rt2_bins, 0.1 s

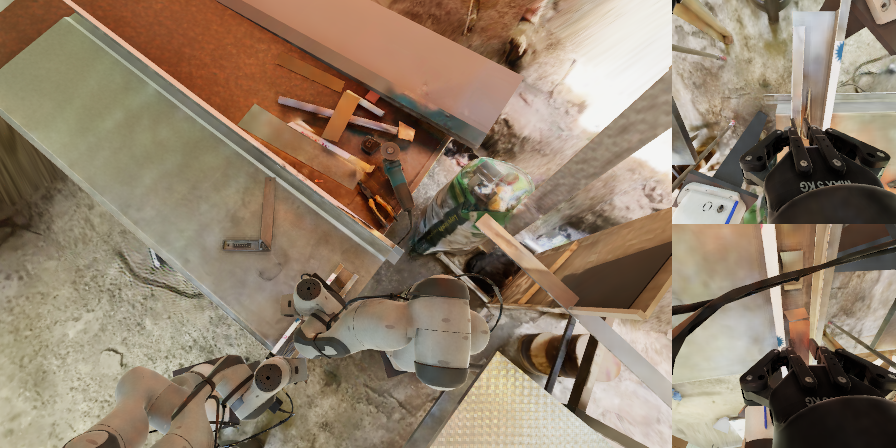R 109 -51 82, -20 13 -97, -85 -51 11, 33. L -16 60 74, 0 0 -100, 81 58 0, 17. Camera 51 -142 1450, 26 -7 -96, -27 -96 0

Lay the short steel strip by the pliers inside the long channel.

0 128 128 126 128 128 128 255 128 128 128 128 128 128 205
